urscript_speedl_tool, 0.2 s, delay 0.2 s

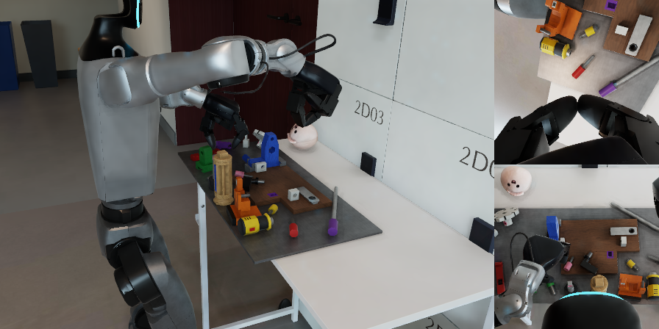R 115 293 859, -18 97 -15, 77 24 59, 0, tips -13 83 122, -12 91 121, -50 44 58. L -54 410 1059, -3 98 -19, 99 1 -14, 39, tips 11 59 125, 12 106 131, 46 41 54. Camera 514, 0 40 92, 100 -1 0

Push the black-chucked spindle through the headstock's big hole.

speedl(in_tool([0.000, 0.000, 0.000, 0.00, 0.00, 0.00]), a=5) # right
rq_move(255) # right
set_thumb([0.000, 0.000, 0.000]) # right
set_index([0.000, 0.000, 0.000]) # right
set_middle([0.000, 0.000, 0.000]) # right
speedl(in_tool([-0.032, -0.008, -0.005, 0.03, -0.05, 0.13]), a=5) # left
rq_move(133) # left
set_thumb([0.000, 0.000, 0.000]) # left
set_index([0.000, 0.000, 0.000]) # left
set_middle([0.000, 0.000, 0.000]) # left
